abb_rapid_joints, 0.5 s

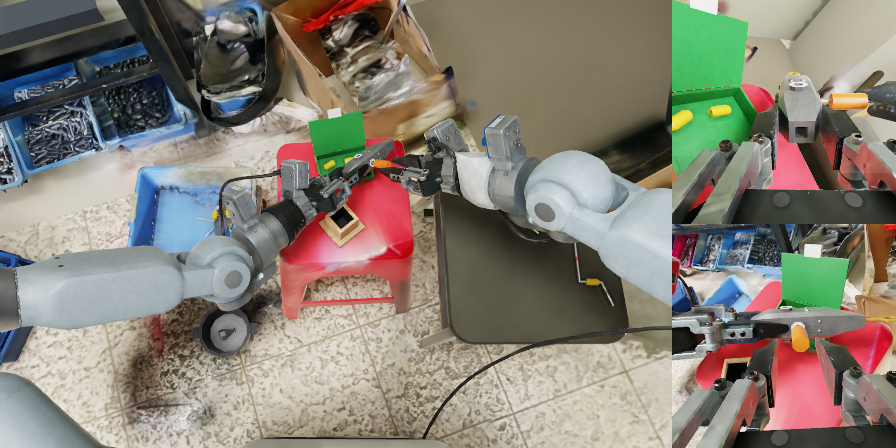R joints 72 32 -113 115 118 -21 -6, 495 -78 541, 41 65 -64, 67 -69 -27, 30. L joints 139 41 -78 -122 -131 -28 -6, 509 -25 505, 67 -69 -28, -41 -65 64, 29. Camera 154 3 1285, 31 1 -95, 0 -100 -1
T_ROB_R: MoveAbsJ [71.9,32.5,-112.7,115.4,118.1,-20.5,-6.2], vmax, fine, tool0;
T_ROB_R: g_MoveTo 30.5;
T_ROB_L: MoveAbsJ [138.6,40.8,-77.7,-121.9,-130.8,-27.9,-5.7], vmax, fine, tool0;
T_ROB_L: g_MoveTo 29.0;

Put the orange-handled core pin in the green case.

T_ROB_R: MoveAbsJ [68.4,35.9,-111.7,113.4,119.0,-17.9,-5.9], vmax, fine, tool0;
T_ROB_R: g_MoveTo 0.0;
T_ROB_L: g_MoveTo 0.0;
